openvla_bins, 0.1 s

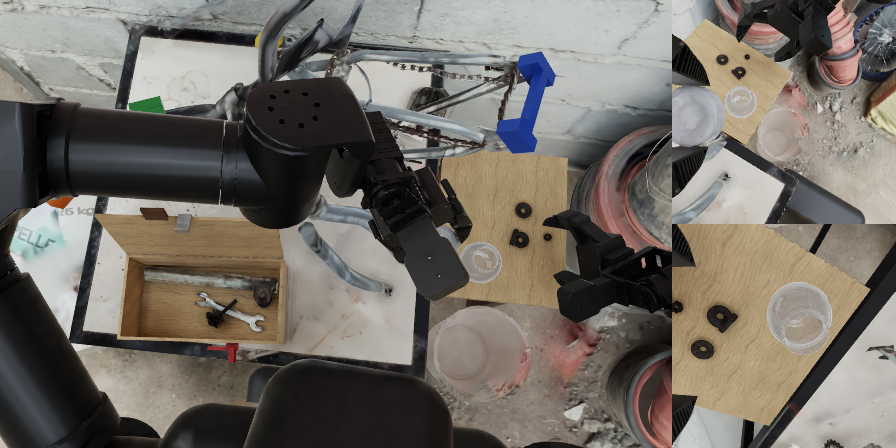R 369 38 963, -36 -18 92, -29 -91 -29, 94. L 132 25 723, 41 36 84, -85 48 21, 51. Camera 1051, 0 -22 -98

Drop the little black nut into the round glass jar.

129 128 130 126 129 129 254 128 128 128 128 128 128 27
